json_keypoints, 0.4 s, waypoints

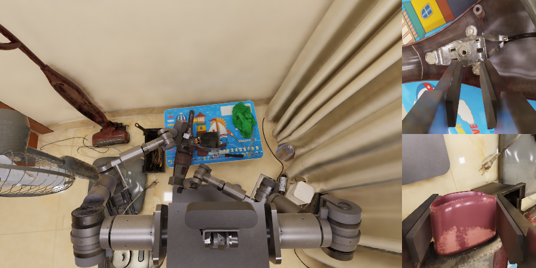R 220 186 17, 8 40 -91, 17 90 41, 37. L 520 135 66, 26 -32 -91, -86 36 -37, 13. Camera 56 42 1448, 32 0 -95, -1 -100 0
{"right": {"points": [211.2, 137.3, 126.6, 215.7, 160.3, 5.6, 225.1, 211.1, 28.8]}, "left": {"points": [488.1, 173.0, 175.1, 505.5, 141.0, 59.5, 534.0, 129.1, 71.9]}}

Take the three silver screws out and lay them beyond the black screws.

{"right": {"points": [210.8, 136.2, 124.8, 215.4, 160.0, 4.2, 224.6, 208.1, 26.0]}, "left": {"points": [490.4, 174.3, 165.6, 506.6, 141.2, 50.3, 534.2, 129.8, 61.9]}}
